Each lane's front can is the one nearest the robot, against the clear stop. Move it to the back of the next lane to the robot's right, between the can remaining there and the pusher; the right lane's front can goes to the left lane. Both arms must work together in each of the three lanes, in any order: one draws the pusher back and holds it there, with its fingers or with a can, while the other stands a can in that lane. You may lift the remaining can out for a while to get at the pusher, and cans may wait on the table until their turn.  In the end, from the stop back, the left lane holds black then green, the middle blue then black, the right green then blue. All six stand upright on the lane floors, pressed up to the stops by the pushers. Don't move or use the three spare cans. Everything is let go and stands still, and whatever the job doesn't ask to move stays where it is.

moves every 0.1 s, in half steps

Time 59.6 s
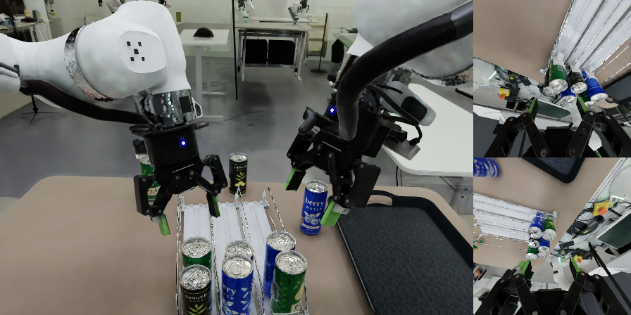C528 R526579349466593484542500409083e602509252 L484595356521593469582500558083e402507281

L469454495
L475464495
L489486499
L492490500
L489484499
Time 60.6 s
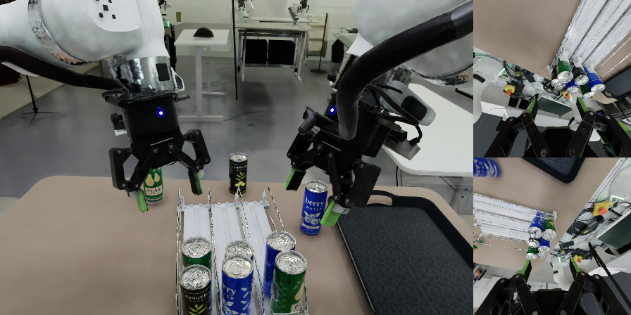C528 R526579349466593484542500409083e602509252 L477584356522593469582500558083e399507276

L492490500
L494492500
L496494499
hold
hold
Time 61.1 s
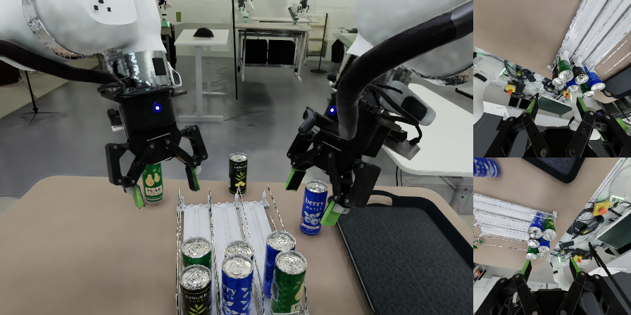C528 R526579349466593484542500409083e602509252 L476582355521593469582500558083e398507275

hold
hold
hold
hold
hold
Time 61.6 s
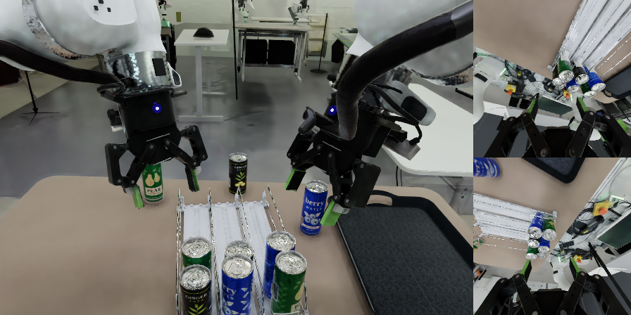C528 R526579349466593484542500409083e602509252 L476582355521593469582500558083e398507275

hold
hold
hold
hold
hold
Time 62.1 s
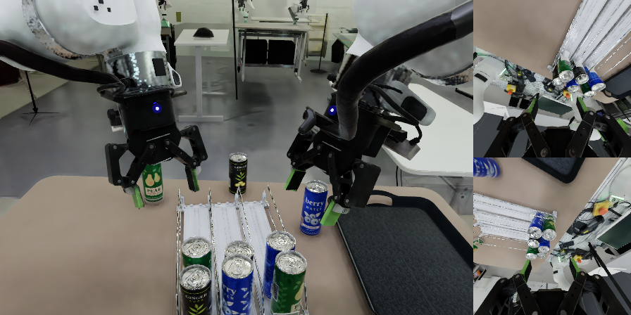C528 R526579349466593484542500409083e602509252 L476582355521593469582500557083e398507275

done
